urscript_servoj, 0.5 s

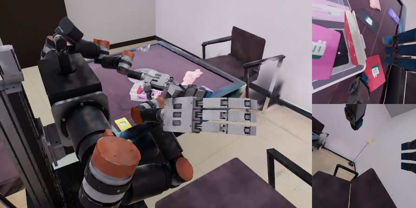R joints 154 -98 31 106 -101 -115 -113, 369 -449 351, 93 1 -36, 0 100 2, 140, tips -102 -34 150, -163 -199 128, -134 -218 126, -105 -236 123. L joints -152 -74 -23 95 -18 -26 147, 464 60 19, 15 7 -99, 92 -36 11, 68, tips -102 57 140, -114 139 143, -87 156 142, -56 164 137. Camera -92 -880 768, 40 72 -57, 88 -48 0
servoj([2.6946, -1.7123, 0.5332, 1.8436, -1.7656, -2.0016, -1.9762]) # right
rq_move(3) # right
set_thumb([-0.102, -0.034, 0.150]) # right
set_index([-0.163, -0.199, 0.128]) # right
set_middle([-0.134, -0.218, 0.126]) # right
set_ring([-0.105, -0.236, 0.123]) # right
servoj([-2.6488, -1.2889, -0.4023, 1.6495, -0.3063, -0.4569, 2.5740]) # left
rq_move(136) # left
set_thumb([-0.102, 0.057, 0.140]) # left
set_index([-0.114, 0.139, 0.143]) # left
set_middle([-0.087, 0.156, 0.142]) # left
set_ring([-0.056, 0.164, 0.137]) # left

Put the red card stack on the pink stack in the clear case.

set_ring([-0.105, -0.237, 0.123]) # right
servoj([-2.6380, -1.2838, -0.3995, 1.6442, -0.2966, -0.4293, 2.5755]) # left
rq_move(133) # left
set_thumb([-0.102, 0.058, 0.140]) # left
set_index([-0.114, 0.138, 0.143]) # left
set_ring([-0.055, 0.164, 0.136]) # left
